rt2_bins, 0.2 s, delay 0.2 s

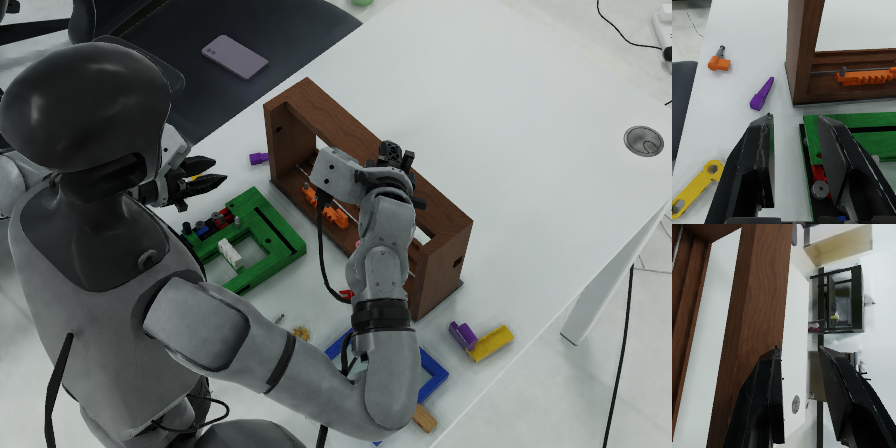R 348 -69 214, 68 59 -43, 50 6 87, 24. L 235 153 85, 91 -20 -36, -20 -98 2, 28. Camera -168 -475 1054, 40 38 -84, 69 -72 0

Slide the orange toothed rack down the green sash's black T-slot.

0 128 128 128 128 128 128 178 139 112 125 129 134 134 161
